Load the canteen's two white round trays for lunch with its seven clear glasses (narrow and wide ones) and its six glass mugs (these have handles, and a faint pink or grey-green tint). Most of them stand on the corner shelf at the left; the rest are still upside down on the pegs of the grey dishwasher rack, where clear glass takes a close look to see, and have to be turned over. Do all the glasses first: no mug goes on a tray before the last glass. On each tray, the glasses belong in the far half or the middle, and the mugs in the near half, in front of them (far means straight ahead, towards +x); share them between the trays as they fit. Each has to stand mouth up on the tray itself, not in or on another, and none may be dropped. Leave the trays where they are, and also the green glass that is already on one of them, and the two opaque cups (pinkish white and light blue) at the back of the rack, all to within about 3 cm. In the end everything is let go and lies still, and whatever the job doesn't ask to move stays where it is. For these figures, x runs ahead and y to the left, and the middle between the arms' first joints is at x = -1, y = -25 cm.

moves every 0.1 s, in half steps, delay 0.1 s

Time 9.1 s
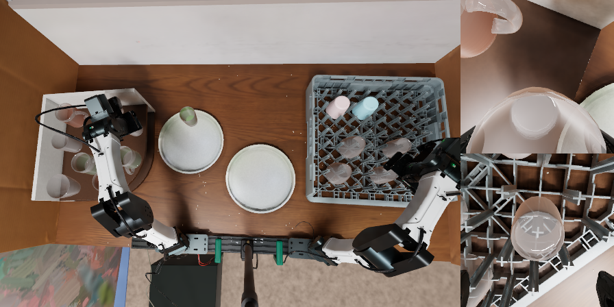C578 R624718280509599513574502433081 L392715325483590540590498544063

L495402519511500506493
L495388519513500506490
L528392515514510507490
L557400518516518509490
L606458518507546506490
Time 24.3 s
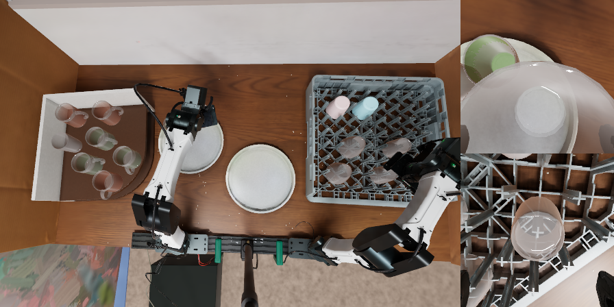C578 R624718280509599513574502433081 L458713331491590543598500521083

L504506499
hold
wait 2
L501518502
L503534501502502499490
L502566499
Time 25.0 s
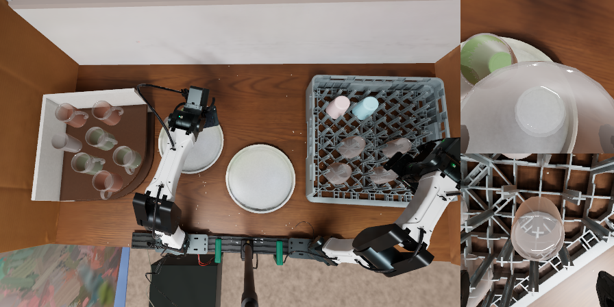C578 R624718280509599513574502433081 L459715332490590543598501520083

L500588494
L499592492
L499594492
L501574491
L501556493
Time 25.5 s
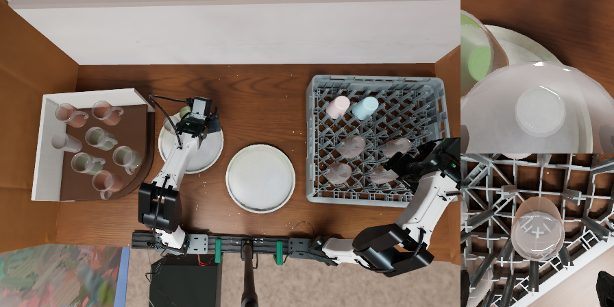C578 R624718280509599513574502433081 L459733331491589544598500520083

L501534497
L500524500
L499514498
L499508498
L499506498
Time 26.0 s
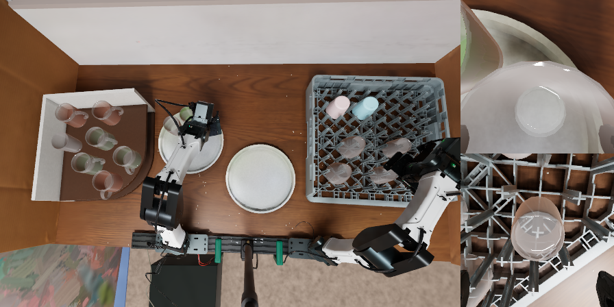C578 R624718280509599513574502433081 L459739331491589544598500520083

L500506496
L500506496
L500506496
L499506496
L499506496
L499506496
L500506496
L501506497
L499506496
L500506496
L501504497498500501515
L499504498498500501515
L503446512507500497510
L507384529519502494500
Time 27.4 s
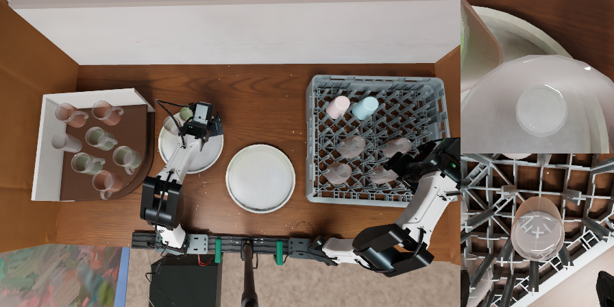C578 R624718280509599513574502433081 L459740331490590543598501520096

L505344528521500494500
L500310528526500494500
L458312508524496495493
L417330492521494498493
L368378467513486501495
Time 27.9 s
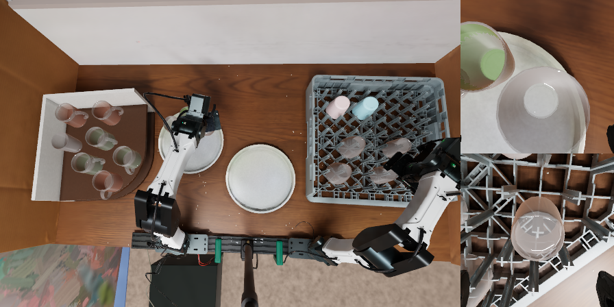C578 R624718280509599513574502433081 L456721330490589545598500521092

L344412450507482501500
L336430441507476501500
L339440437507474501500
L340420450515470505500
L338400457522466506500
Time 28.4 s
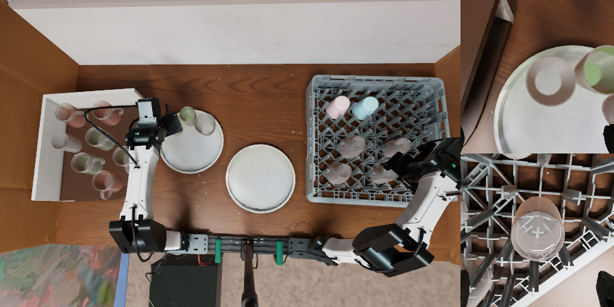C578 R624718280509599513574502433081 L421708321478587545591503541089

L335420459517464506500
L331440460512462504500
L331440456510460504500
L334438457511460506500
L334438457511462506500
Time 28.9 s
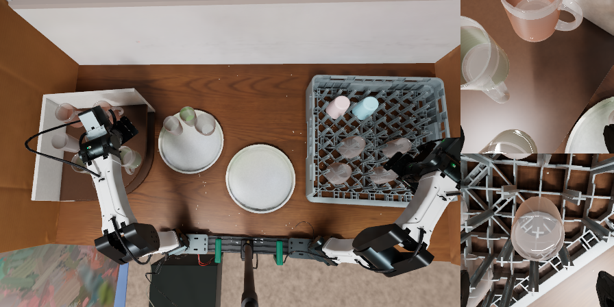C578 R624718280509599513574502433081 L384700312461583540574503567089

L332438453513462506500
L338440455513466506500
L345444459511470506500
L375470473508480503500
L398492483504486500500
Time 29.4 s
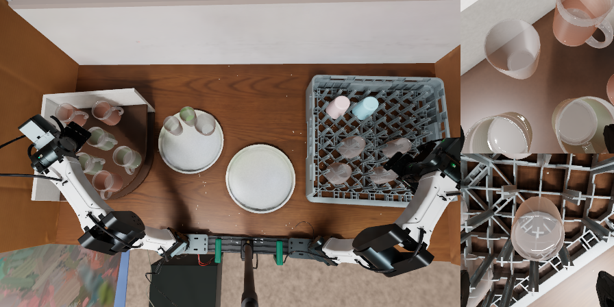C578 R624718280509599513574502433081 L348693302448580530553502585089

L439516494501492497500
L467524503500496496500
L485506506
L489490504507500501500
L492480501507500501500
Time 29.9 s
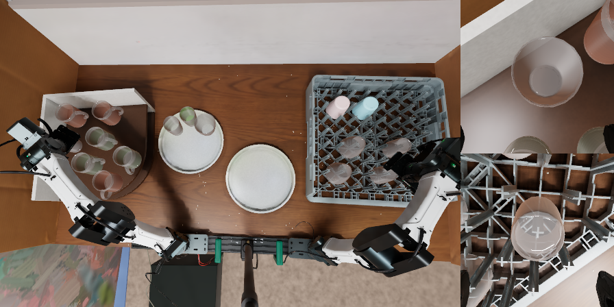C578 R624718280509599513574502433081 L338700300449582525548503588089

L496482500507500501500
L497484497
L497484497
L497484497
L497484497
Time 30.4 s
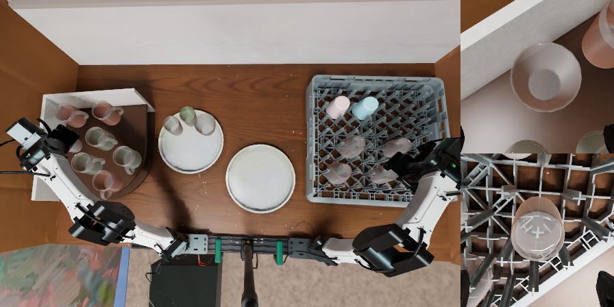C578 R624718280509599513574502433081 L337699301448581526548502588089

L500484500
L500484500
L500484500
L500484500
L500484500
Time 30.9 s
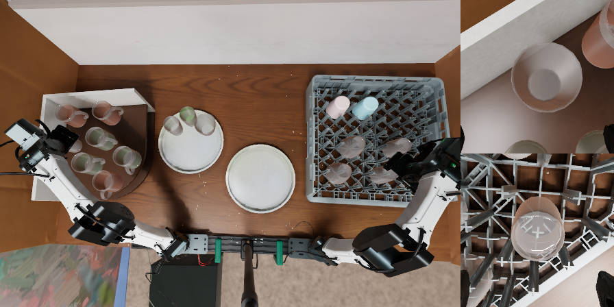C578 R624718280509599513574502433081 L337699301449582527548501588089

L500484500
L500484500
L499486498
L499490498
L500496500
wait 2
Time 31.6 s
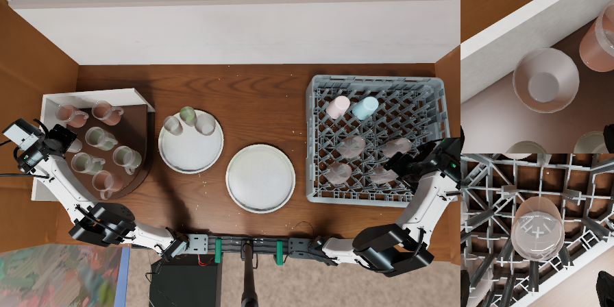C578 R624718280509599513574502433081 L337697301448580528548500588089

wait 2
L488514509
L479524517
L461550531496498500500
L445588541493498499500
L454616536491498495500
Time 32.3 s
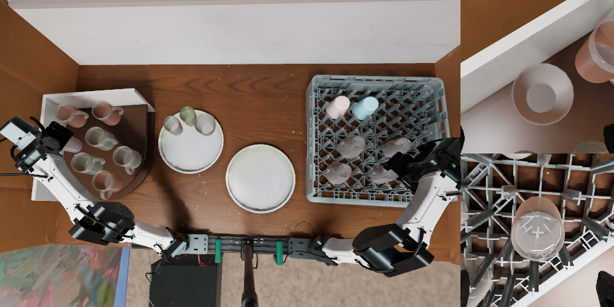C578 R624718280509599513574502433081 L334695304445578530548499588089

L470620523491498493500
L486598508491498493500
L494594500490498491500
L497586497487498490500
L499580496487498490500
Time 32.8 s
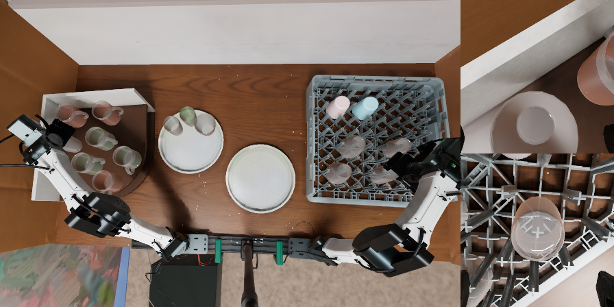C578 R624718280509599513574502433081 L329704308444577532548499588089

L500572494487498490500
L500568496488498492500
L500568496488498492500
L500568494488498492500
L502558495490500491500
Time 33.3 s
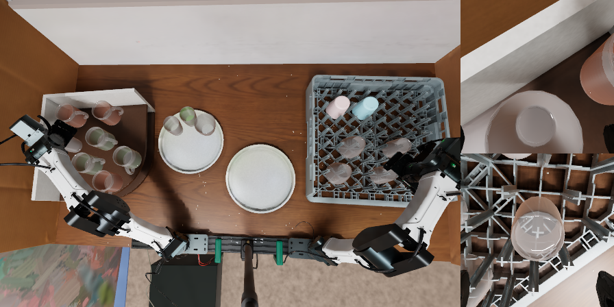C578 R624718280509599513574502433081 L328708308445578530548500588089

L501534497494500496500
L499508498
hold
hold
L500496500
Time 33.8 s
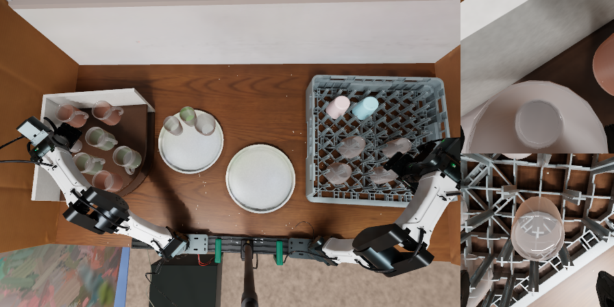C578 R624718280509599513574502433081 L328715308448581527547501588089

L500496500
L500496500
hold
L500496500
L500496500
L500496500
L500496500
L499484503503500503493
L497472503504500505493
L499474503503500503486
L499474503503500503486
L499474503503500503486
L499474503504500505486
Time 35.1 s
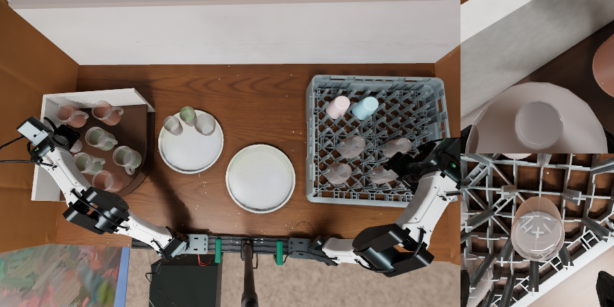C578 R624718280509599513574502433081 L328715308447581527547501588069

L499474503504500505486
L499476503503500503486
L496450506504500505493
L491424510507500508493
L488386513511500511493
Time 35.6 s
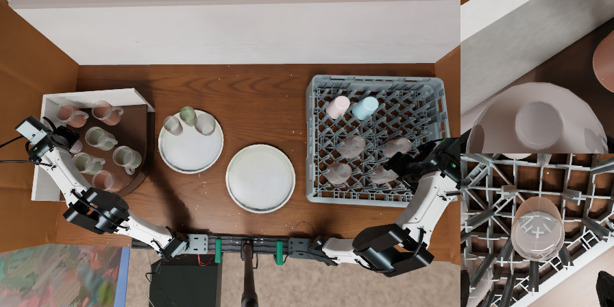C578 R624718280509599513574502433081 L329712307448581527547502588064

L492372507508500510490
L521350504512502514490
L545346506516506519490
L600406503504514505490
L646432510496524495490
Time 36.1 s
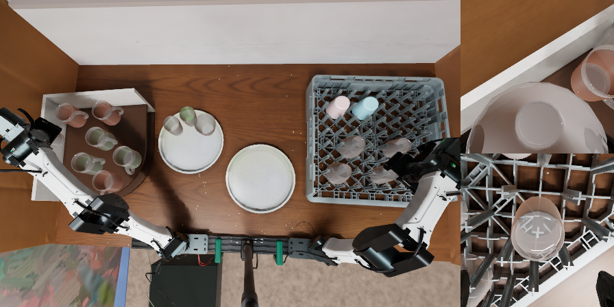C578 R624718280509599513574502433081 L332686306443577531548500588064

L676456520498536494490
L680484525499544496490
L678510524499552498490
L678520525500560500490
L681530527501566497490
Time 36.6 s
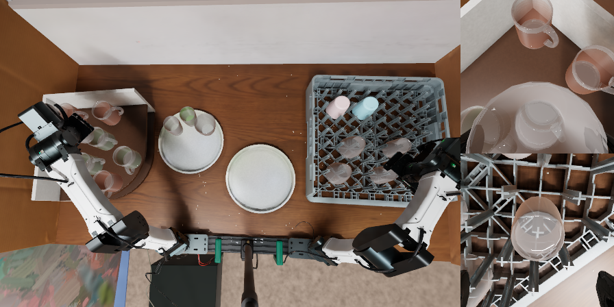C578 R624718280509599513574502433081 L367679309453578541568502573064

L683536526501570497490
L683544526501572497490
L683550526499574498490
L680556525499574498490
L679562523499572498490
